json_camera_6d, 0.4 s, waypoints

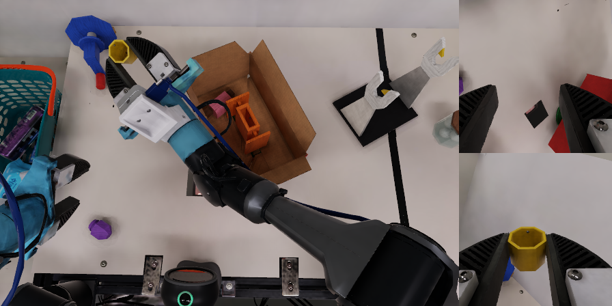R -163 -152 502, -62 -78 11, 73 -62 -27, 34. L -257 54 537, 15 -30 94, 39 -86 -34, 60. Camera 700, -1 -27 -96
{"right": {"position": [-0.163, -0.152, 0.502], "rotation": [-0.282, 0.088, -0.955, 0.733, -0.623, -0.274], "gripper": 0.034}, "left": {"position": [-0.257, 0.054, 0.537], "rotation": [-0.907, -0.421, 0.012, 0.392, -0.855, -0.339], "gripper": 0.060}}

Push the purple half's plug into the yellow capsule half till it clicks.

{"right": {"position": [-0.163, -0.152, 0.502], "rotation": [-0.282, 0.088, -0.955, 0.732, -0.623, -0.274], "gripper": 0.000}, "left": {"position": [-0.250, 0.116, 0.578], "rotation": [-0.865, -0.500, 0.039, 0.488, -0.857, -0.166], "gripper": 0.061}}
